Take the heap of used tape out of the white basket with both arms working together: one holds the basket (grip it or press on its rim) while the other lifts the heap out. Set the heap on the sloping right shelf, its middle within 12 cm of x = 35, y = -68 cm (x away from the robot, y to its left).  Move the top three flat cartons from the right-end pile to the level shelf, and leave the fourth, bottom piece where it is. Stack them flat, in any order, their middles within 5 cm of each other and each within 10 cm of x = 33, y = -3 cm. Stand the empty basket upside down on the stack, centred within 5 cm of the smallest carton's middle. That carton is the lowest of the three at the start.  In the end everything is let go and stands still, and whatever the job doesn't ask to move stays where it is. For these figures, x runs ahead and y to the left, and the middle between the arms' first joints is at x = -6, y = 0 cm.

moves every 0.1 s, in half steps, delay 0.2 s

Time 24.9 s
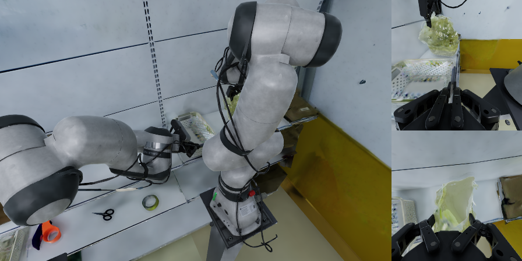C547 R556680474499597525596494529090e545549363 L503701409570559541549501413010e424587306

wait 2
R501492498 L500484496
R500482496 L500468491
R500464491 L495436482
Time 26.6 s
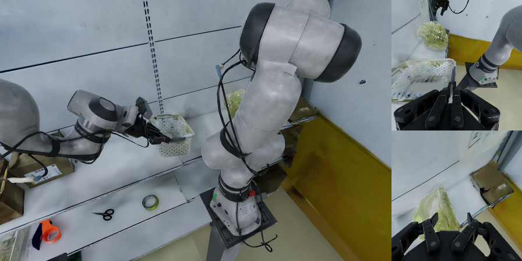C547 R586665477499593536599507485081e550550356 L472665387572568513538476411009e386554291

R584504528510534511500 L434454466487506509491
R575508521508530511500 L435456464489506513491
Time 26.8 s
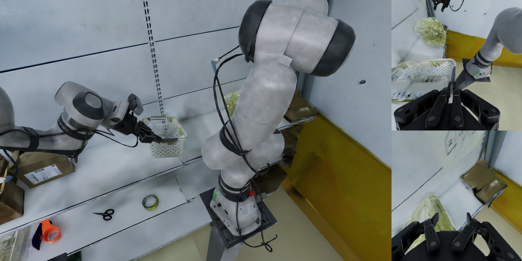C547 R598665480500591540594513469078e550550362 L464660382570571507536473411009e378552287

R571508519508526511500 L435456464490506515491
R568514515507524512494 L434456466491506518491
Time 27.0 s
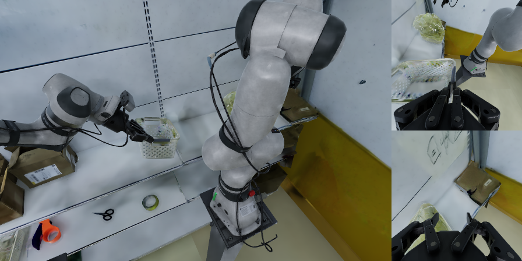C547 R606666483502590543589518458078e549551369 L458655379568574502535470411009e370550283

R572516512507524512494 L432458465493506519491
R582522511508526515493 L429454463493506523491
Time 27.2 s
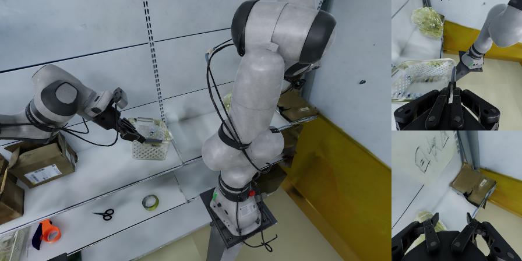C547 R614667485503589546583523450078e548552375 L451651375563577498535469412009e364549279

R586528511509526518500 L427452458494506526491e465500443
R597542507509526522495 L416450457497506534491e471502440
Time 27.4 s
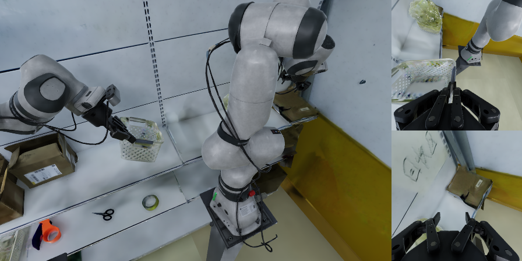C547 R622668486503588548576529442072e547554383 L444647371557582494535469412009e358549275

R604550506510528525500 L411448455498506537491
R606562500511526528500 L404442447499508544491
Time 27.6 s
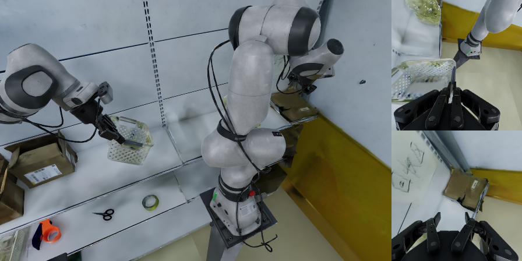C547 R631672486502586550568536436070e549558391 L436642366548587491536471411009e354549269

R604568497513524528500 L398438444500508547491
R602574492513520528500 L396436445500508551491
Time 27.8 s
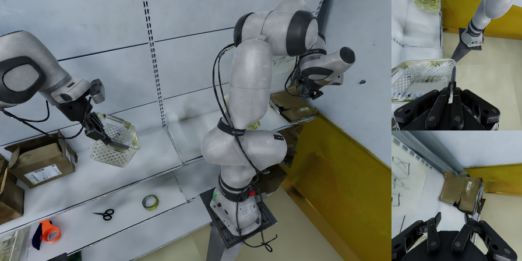C547 R642678486499585553556544430068e554564399 L426637360534593489537476410009e351550263

R598574490511518528500 L396436445499508548491
R585564494510516525494 L396448449499508548491
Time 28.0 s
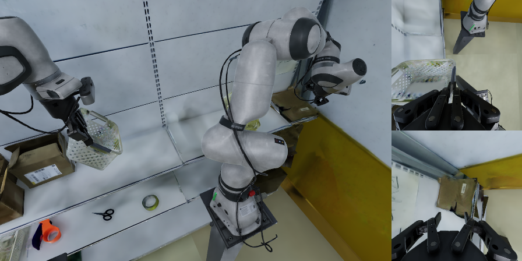C547 R653685485495582557544553428068e562572405 L415630354516598488538483409009e349551258

R576556495509514522494 L397456450500508547491
R560542496507512519494 L405478458498506541491
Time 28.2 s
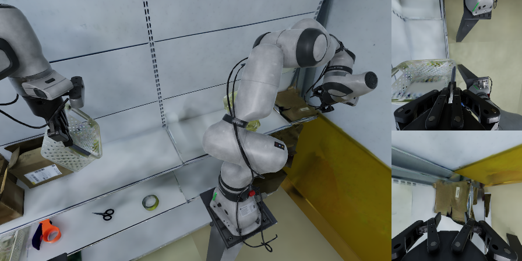C547 R663693483491579560534559427067e571580409 L404624348497599487537489408009e348552254

R552536494506510516500 L414490467499504535491e507506468
R536524500506508512500 L426504478499504529491e508506470
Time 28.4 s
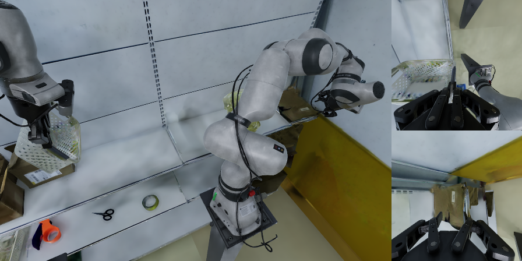C547 R668698483488577563527563427061e578586410 L395621344484598487536494407009e347552252

R525518499503506508500 L439506479501504525491
R512506499 L458502486501502516491
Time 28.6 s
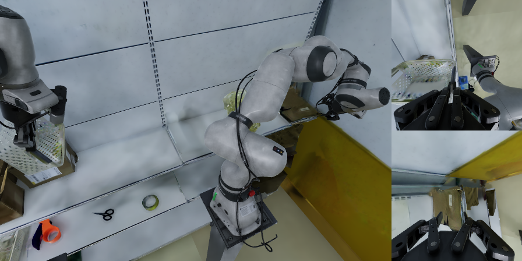C547 R675702482486575565520566428061e584593410 L384620340468594487535499406009e348553248

R504500500 L469500491499500511491
L486498498
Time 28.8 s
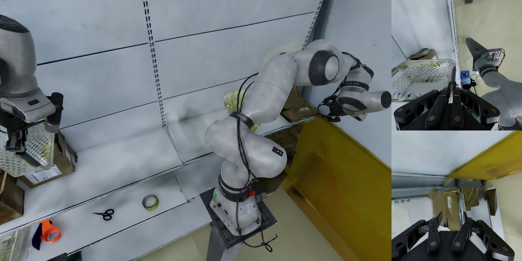C547 R677704482485574565517567428061e586595409 L379621338460591487533502406009e348554246

L496498500
hold
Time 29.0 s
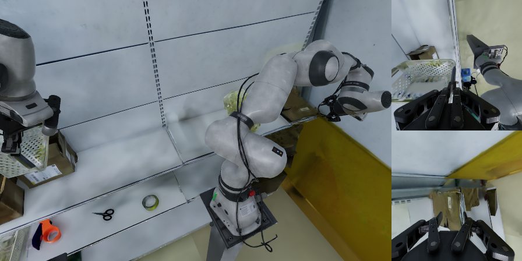C547 R677704482485574565517567428061e586596409 L376621337457589487533502406009e348554245

hold
hold
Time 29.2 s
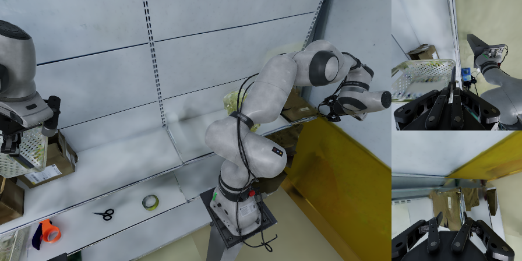C547 R677704482485574565517567428061e586596409 L376621337456589487533503406009e348554245

hold
hold
